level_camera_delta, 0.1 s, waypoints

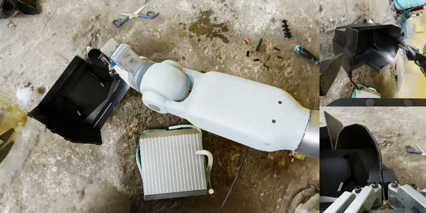R -71 675 246, -44 76 48, 62 -12 78, 3. L -289 610 13, 41 44 80, 39 -87 29, 100. Camera 878, 11 98 15, 99 -11 0

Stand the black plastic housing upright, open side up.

R505517503499501500497 L500500500500499499501
